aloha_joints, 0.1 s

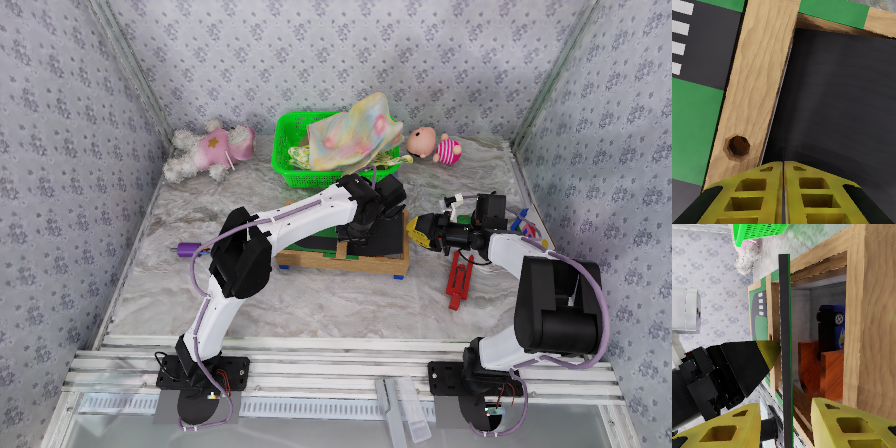R joints -4 85 39 -4 -66 37, 312 -171 131, 33 89 -33, -3 -34 -94, 23. L joints -55 126 112 -67 -18 -61, 322 -33 97, 34 7 -94, 18 -98 -1, 0. Camera -171 -8 869, 56 2 -83, 3 -100 -1
[-0.955, 2.192, 1.956, -1.173, -0.312, -1.071, 0.00, -0.075, 1.487, 0.679, -0.075, -1.158, 0.642, 0.25]

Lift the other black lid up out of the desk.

[-0.957, 2.192, 1.952, -1.168, -0.306, -1.073, 0.00, -0.066, 1.491, 0.673, -0.046, -1.152, 0.661, 0.24]
